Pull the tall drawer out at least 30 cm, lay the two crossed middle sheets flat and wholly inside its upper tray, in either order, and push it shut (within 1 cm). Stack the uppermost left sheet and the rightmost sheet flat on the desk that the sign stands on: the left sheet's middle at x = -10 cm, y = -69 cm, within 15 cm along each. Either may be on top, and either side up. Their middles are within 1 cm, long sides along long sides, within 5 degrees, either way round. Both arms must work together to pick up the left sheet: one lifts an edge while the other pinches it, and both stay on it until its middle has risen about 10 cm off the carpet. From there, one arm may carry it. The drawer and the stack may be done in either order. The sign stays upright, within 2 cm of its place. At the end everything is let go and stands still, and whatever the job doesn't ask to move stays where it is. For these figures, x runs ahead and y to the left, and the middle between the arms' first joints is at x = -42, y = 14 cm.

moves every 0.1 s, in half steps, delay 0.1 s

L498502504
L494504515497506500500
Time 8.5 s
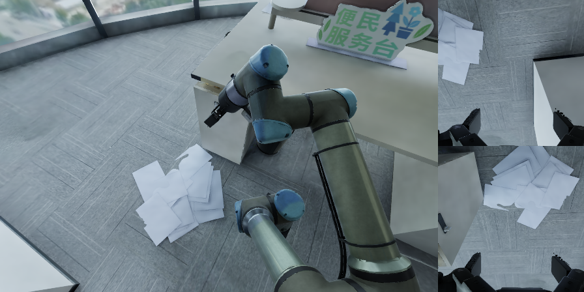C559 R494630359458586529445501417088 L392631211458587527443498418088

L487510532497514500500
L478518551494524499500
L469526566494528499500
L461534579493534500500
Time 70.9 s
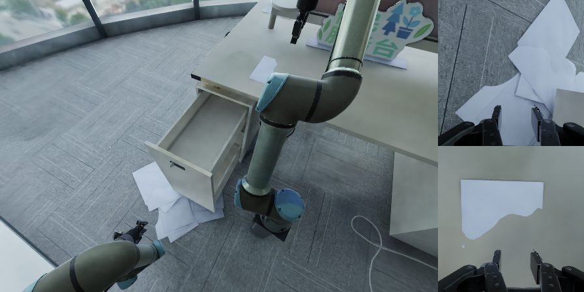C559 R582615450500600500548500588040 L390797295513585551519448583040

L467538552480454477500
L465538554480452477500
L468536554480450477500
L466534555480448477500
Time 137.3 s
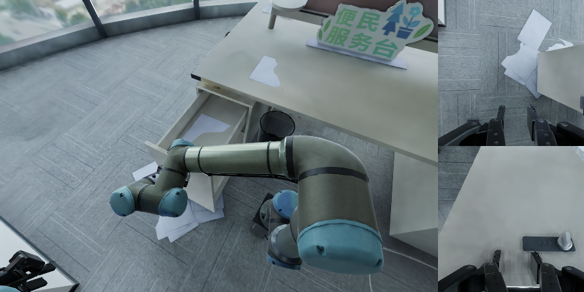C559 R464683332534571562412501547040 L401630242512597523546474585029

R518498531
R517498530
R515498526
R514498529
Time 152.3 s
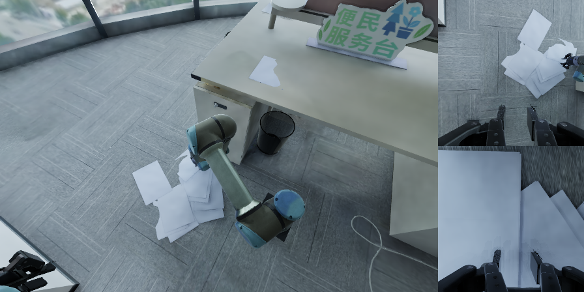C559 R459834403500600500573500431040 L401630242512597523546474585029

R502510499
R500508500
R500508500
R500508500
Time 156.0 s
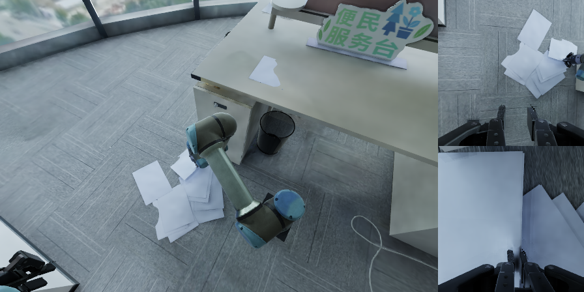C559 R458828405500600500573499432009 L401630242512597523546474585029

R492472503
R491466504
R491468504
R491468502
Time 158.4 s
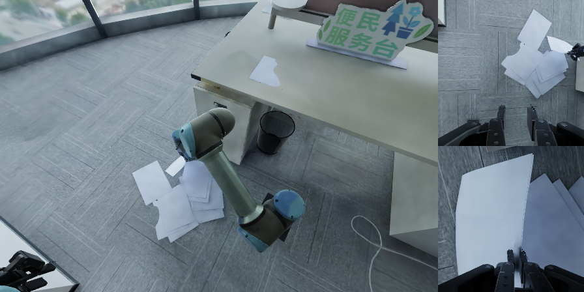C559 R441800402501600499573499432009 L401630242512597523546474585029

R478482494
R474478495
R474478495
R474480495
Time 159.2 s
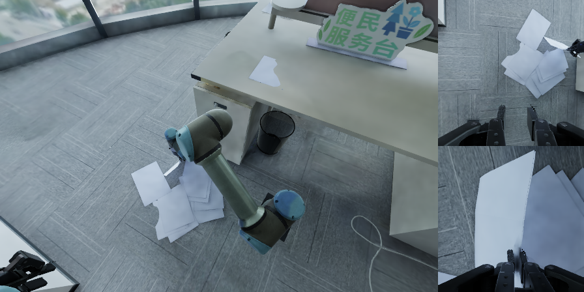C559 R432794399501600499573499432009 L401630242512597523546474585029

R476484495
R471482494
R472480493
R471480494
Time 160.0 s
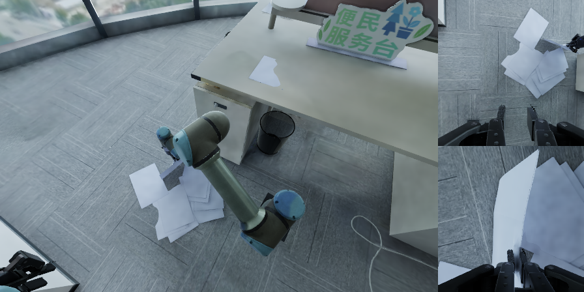C559 R423788397501600500573499432009 L401630242512597523546474585029

R475484494
R472480493
R471482494
R472482493
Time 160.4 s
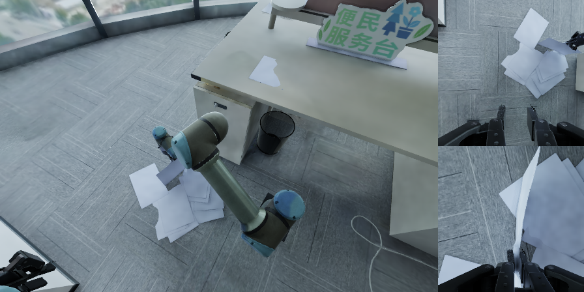C559 R419785396501600499573499432009 L401630242512597523546474585029

R471482494
R472482493
R476484495
R488490497
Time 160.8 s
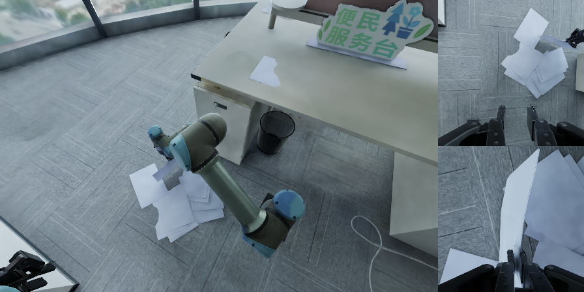C559 R414782394501600499573499432009 L401630242512597523546474585029

R496496501
hold
hold
hold
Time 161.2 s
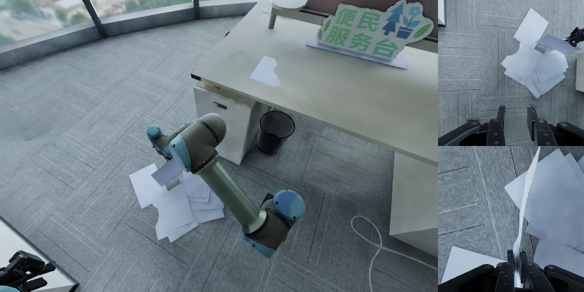C559 R413782394501600500573499432009 L401630242512597523546474585029

hold
hold
hold
R501494502
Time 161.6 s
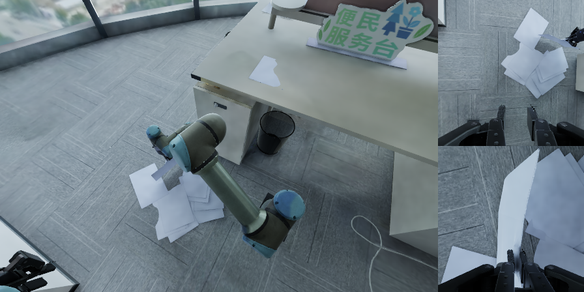C559 R413782394501600500573499432009 L401630242512597523546474585029

R500480507501496502492
R502456516501490502492
R505432524503484500492
R510408530502480499492
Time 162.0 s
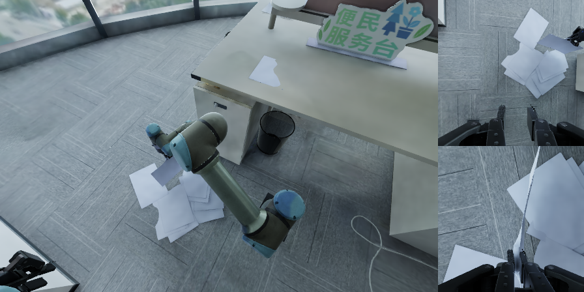C559 R413775396500600500576500436009 L401630242512597523546474585029

R513384538504476499492
R520364543503470498492
R525344544506466498492
R534330539505462496492
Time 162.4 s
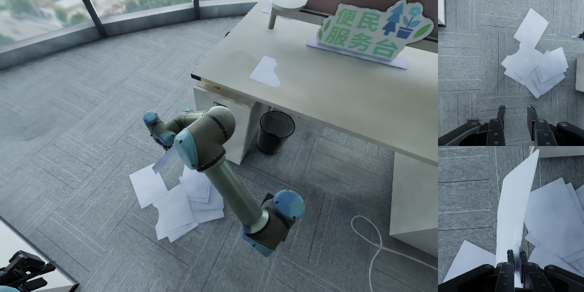C559 R417753403501600502587500450009 L401630242512597523546474585029

R544314535506460498492
R554304529505458496492
R565292524506456495492
R577286513505452494492
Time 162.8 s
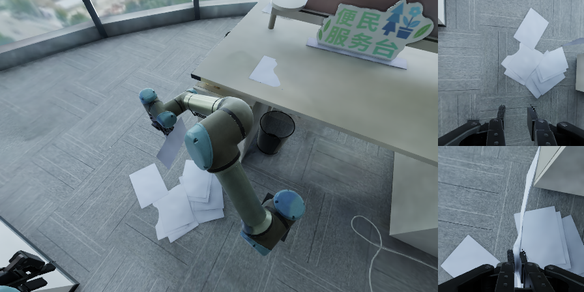C559 R426718409502600506597499474009 L401630242512597523546474585029

R588282501507450492492
R599280489505448494492
R608284474507450492492
R616288458506448491492
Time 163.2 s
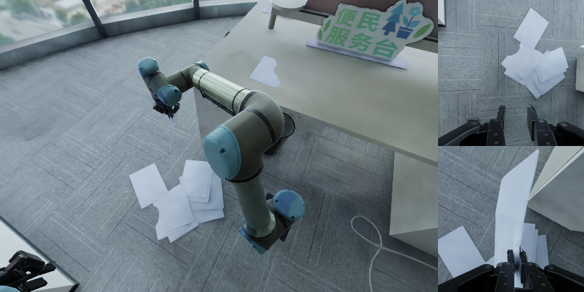C559 R443679407504599511600495506009 L401630242512597523546474585029

R624296445504448489492
R629306431504448489492
R630318420503450490492
R632332409503452488492
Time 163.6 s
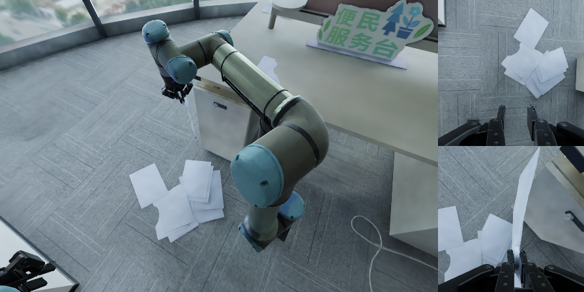C559 R465644396506599515592488537009 L401630242512597523546474585029

R630348400502452489492
R627364393503454488492
R623378388502456489492
R618396387500460487492
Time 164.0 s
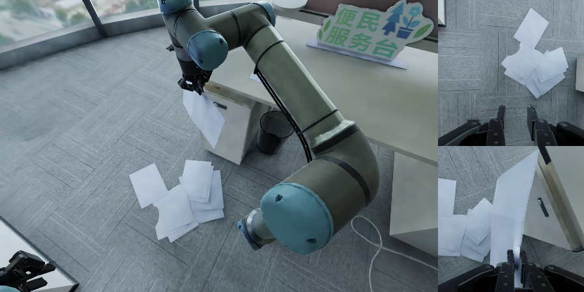C559 R488618377509598519577481562009 L401630242512597523546474585029

R609410389500462487492
R600426393500464490492
R589440399500468490492
R577452410500472493492
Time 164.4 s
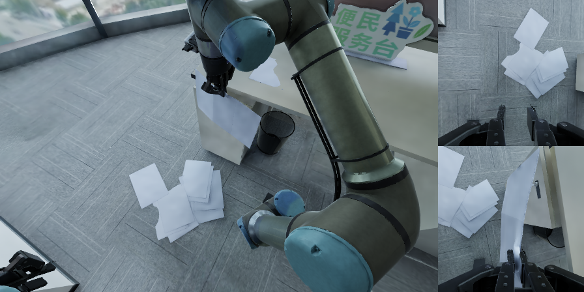C559 R507604357511597521559477577009 L401630242512597523546474585029

R563462421500478493492
R551472437501482494492
R537482452501488494492
R522490473500492497492
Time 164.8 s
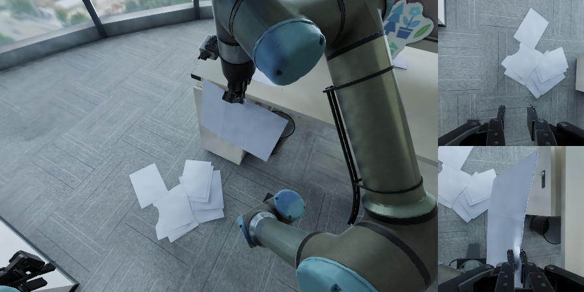C559 R517598345512597523548474584009 L401630242512597523546474585029

R509498488
hold
hold
hold
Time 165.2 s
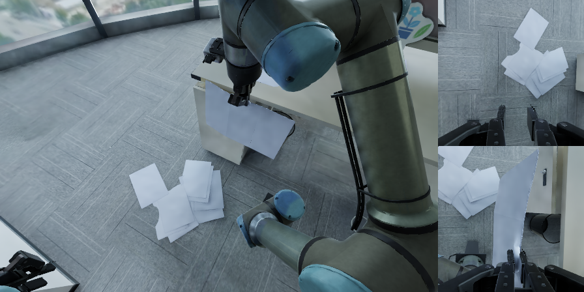C559 R518597344513597523547474584009 L401630242512597523546474585029

hold
hold
hold
hold
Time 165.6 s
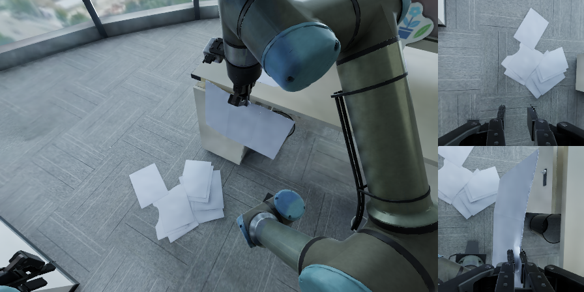C559 R518597343513597523547474584009 L401630242512597523546474585029

hold
hold
hold
hold
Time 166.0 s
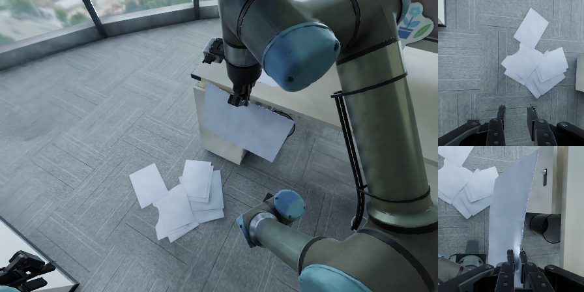C559 R518597343513597523547474584009 L401630242512597523546474585029

hold
hold
R498500514
R494502552496500498492
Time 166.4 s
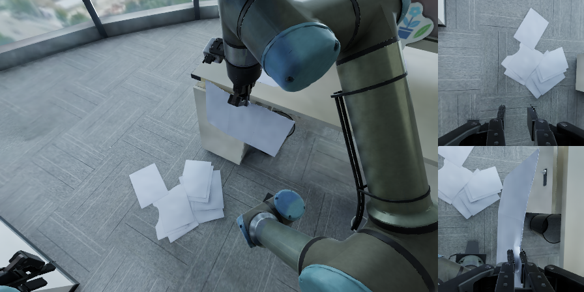C559 R518597344513597523547474584009 L401630242512597523546474585029

R491506609492500499492
R496514668487500500492
R514526719486500501492
R544544759484500502492
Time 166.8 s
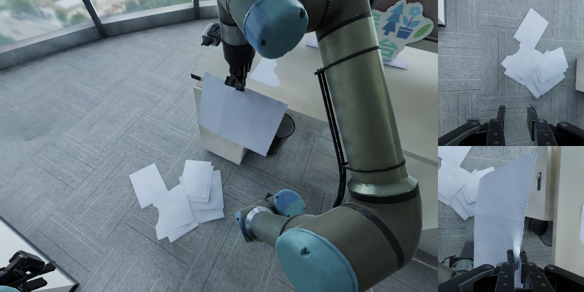C559 R517600370513598516547480586009 L401630242512597523546474585029

R585566788484500505492
R568550691490500503492
R599564693491500504492
R638582704490500507492
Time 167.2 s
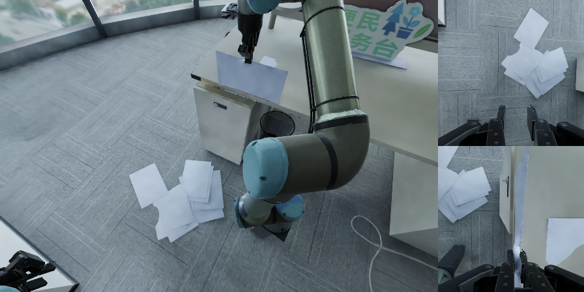C559 R529609408511599509547487588009 L401630242512597523546474585029

R630576685490502507492
R645586661492502509492
R671598652493500508492
R659590636495500506492
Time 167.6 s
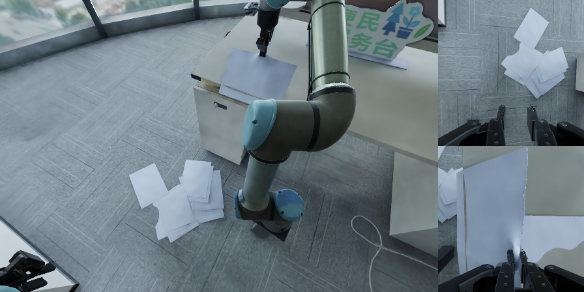C559 R558626444506600502548495588009 L401630242512597523546474585029

R651586605495500506492
R646584585498500507492
R678600594497502510492
R614566552
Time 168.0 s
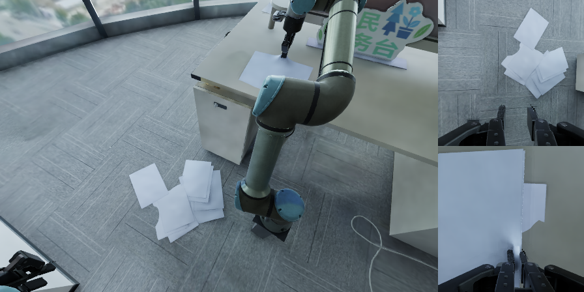C559 R586643461501600500548499588009 L401630242512597523546474585029

R552528523
R514506505
R503500500
hold
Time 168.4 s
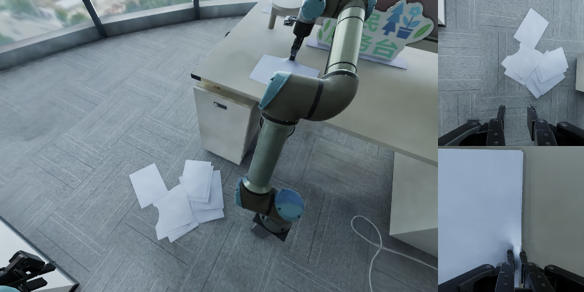C559 R592646464500600500549500587009 L401630242512597523546474585029

hold
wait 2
R500500500500500500532
R500500500500500500532
R500500500500500500532
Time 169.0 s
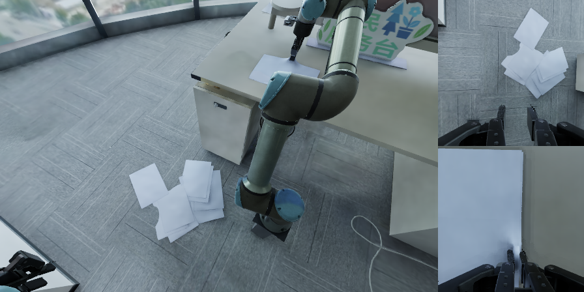C559 R593646464500600500549500587022 L401630242512597523546474585029

R500500500500500500518
R500500500500500500505
hold
hold
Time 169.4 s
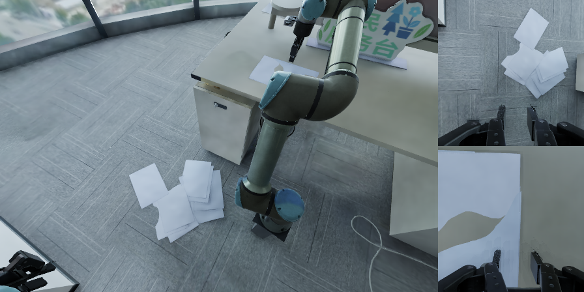C559 R593646464500600500549500587040 L401630242512597523546474585029

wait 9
R494480495
R480432480
R461374454
R445338433
R444344425500498500500
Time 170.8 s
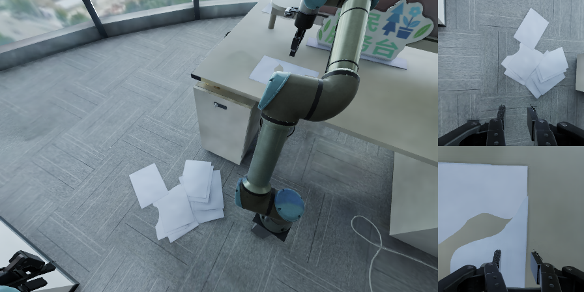C559 R587629458500600500549500587040 L401630242512597523546474585029

R459388441
R479446468
R493486490
R496498498
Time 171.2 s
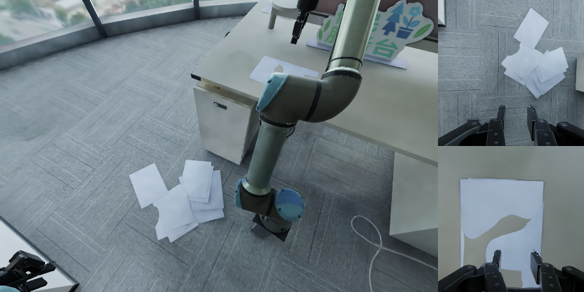C559 R582615451500600499548501588040 L401630242512597523546474585029

hold
R499496498
hold
hold
hold
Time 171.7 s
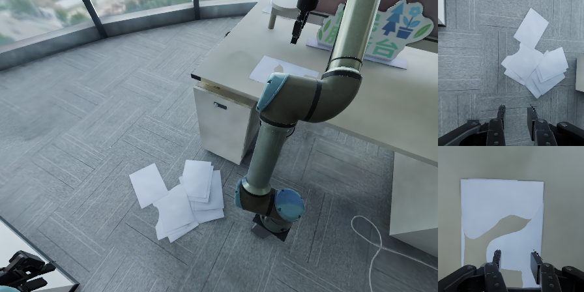C559 R582615450500600499548501588040 L401630242512597523546474585029

hold
L496500505
L486504518500502500500
L468508541500504503500
L449516565500506503500
L431526589499508506500
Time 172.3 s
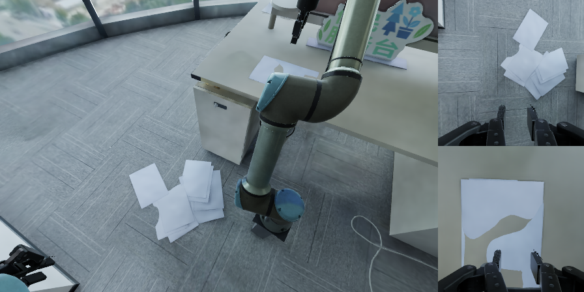C559 R582615450500600499548501588040 L396631248511597522548475584029

L419540608499510506500
L406556628500510507500
L397572642500512507500
L390592657499512508500
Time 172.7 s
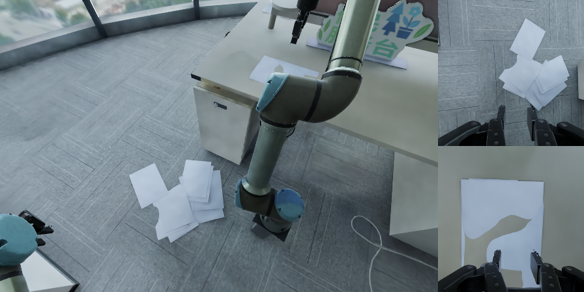C559 R582615450500600499548501588040 L380641270509597522553477581029

L386614668500514510500
L385638673500514510500
L386662675500516510500
L393686675498516511500
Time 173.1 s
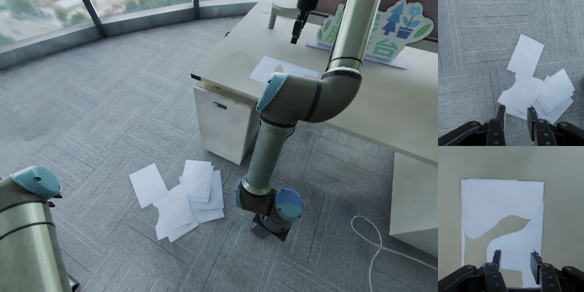C559 R582615450500600499548501588040 L359663300505598521562480576029

L400710670498516511500
L411732661498516511500
L421750649498516511500
L435766633498516511500
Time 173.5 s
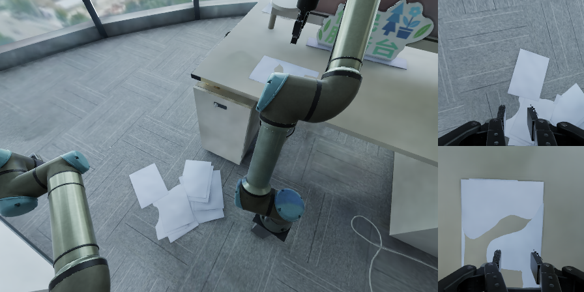C559 R582615450500600499548501588040 L342703329500598520570486570029

L451774614498516511500
L465780594497516510500
L479782576497516510500
L491776554499516508500
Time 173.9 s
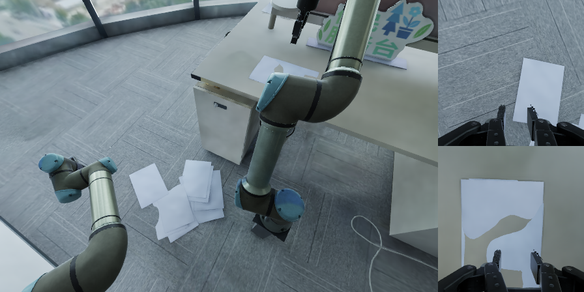C559 R582615450500600499548501588040 L334753348496598519577491563029

L504766535500514510500
L513752518499514508500
L518732504499512508500
L522710493498512507500
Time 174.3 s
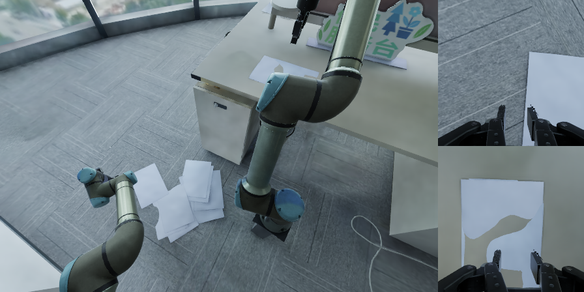C559 R582615450500600499548501588040 L335798352492598520583496556029

L525680486498510507500
L527654482499508506500
L524624482499506506500
L518592484
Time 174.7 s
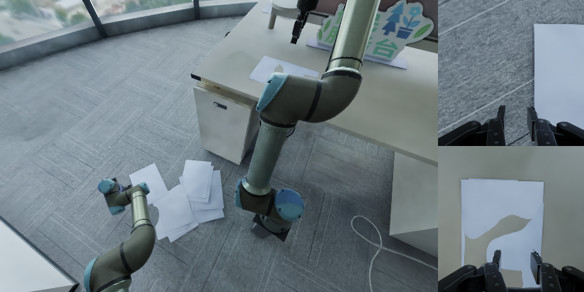C559 R582615450500600499548501588040 L339827349489597520585499552029

L512556489
L506524495
L504506499
L503502500
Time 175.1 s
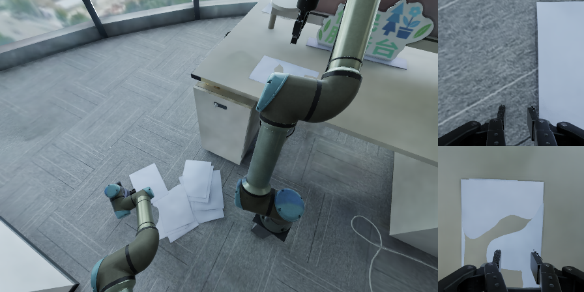C559 R582615450500600499548501588040 L341834348489597519586500551029

hold
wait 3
L500506500501502502500
L500510500
L500514500504502502500
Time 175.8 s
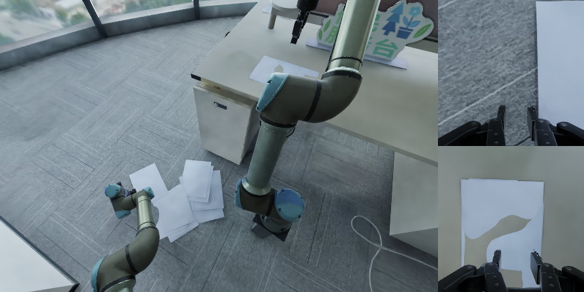C559 R582615450500600499548501588040 L341834348488597520586500551029

L502514499
L500512500504500502500
L499510498
L500508500
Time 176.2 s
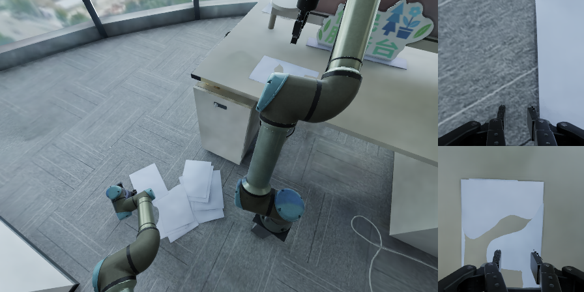C559 R582615450500600499548501588040 L341836348487597522586500550029

L502510499503500500500
L500508500
L500508500
L499508498
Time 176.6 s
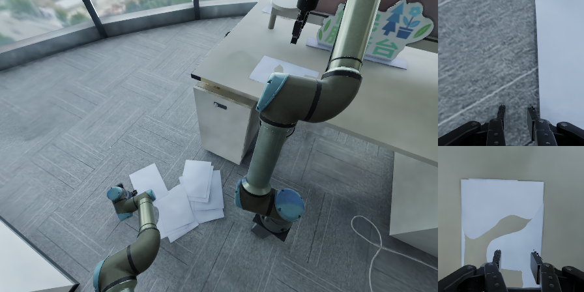C559 R582615450500600499548501588040 L341837348487596523586500550029

L500506497501500502500
L499506498
L499506498
L498500504503500500500
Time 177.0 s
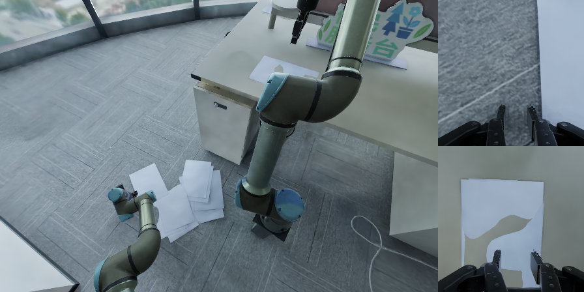C559 R582615450500600499548501588040 L341838348486596524586500550029

L502508499
L502506499503500500500
L498504501
L499506498
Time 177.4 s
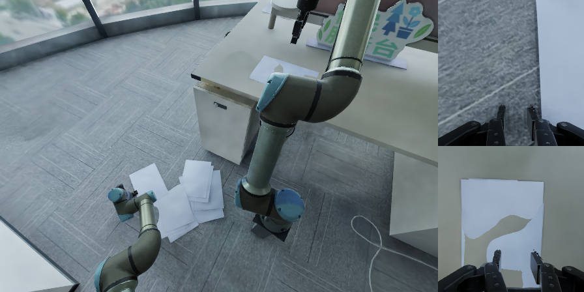C559 R582615450500600499548501588040 L341840348486596524586500550029

L497500502501500502471
L499502498501500502471
L499502498501500502473
L502498499500500500489
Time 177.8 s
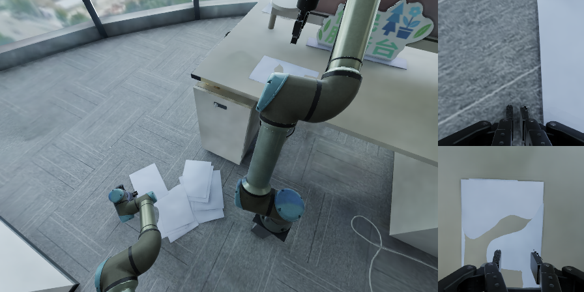C559 R582615450500600499548501588040 L341840348485596525586500551000

hold
hold
L500496503
L500496503
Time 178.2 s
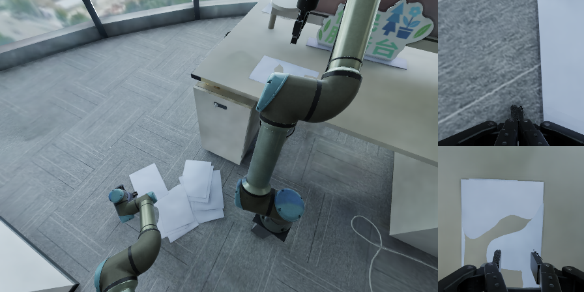C559 R582615450500600499548501588040 L341840348485596525586500550000

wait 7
L509500506
L517500510
L520500513
L517500512
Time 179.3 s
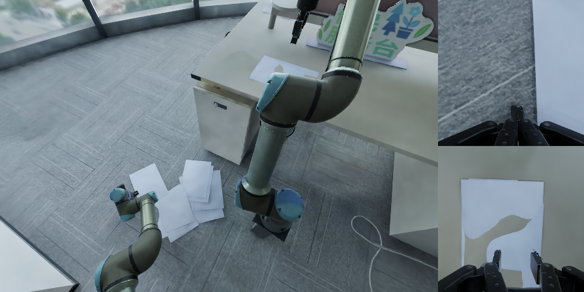C559 R582615450500600499548501588040 L343840349485596525586500550000

L516500511
L517502510
L509502506
L509500508
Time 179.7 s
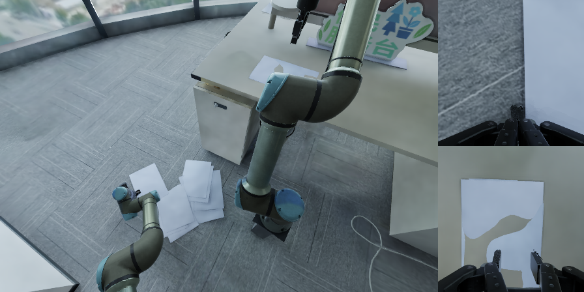C559 R582615450500600499548501588040 L346840351485596525586500550000

L506500508
L510506507
L509504506
L511508504
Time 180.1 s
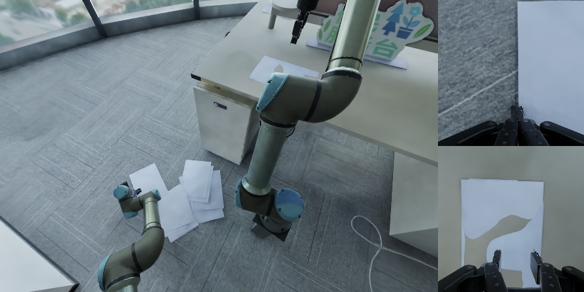C559 R582615450500600499548501588040 L347839353485596526586500550000

L510506503
L505502506
L507506502
L507506502
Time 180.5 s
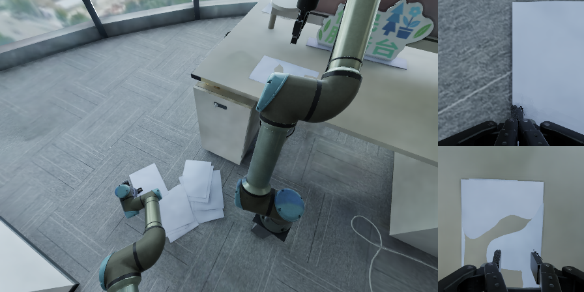C559 R582615450500600499548501588040 L348839355485596525586500550000

L507506500
L504508499
L504506499
L504504502
